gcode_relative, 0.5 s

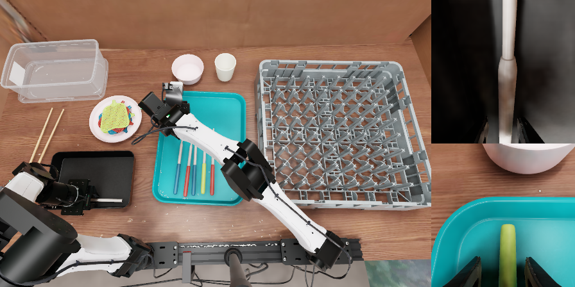R 493 163 28, 71 -4 -70, -6 -100 0, 30. L 163 424 17, -1 -19 -98, 100 -4 -1, 23. Camera 70 35 793, 33 0 -94, -2 -100 -1

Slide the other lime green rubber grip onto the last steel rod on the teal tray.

T1 G91 G1 X0.0 Y-0.5 Z-2.6 A0.0 B0.0 C0.0 S31.1
T2 G91 G1 X-0.5 Y-0.7 Z-1.4
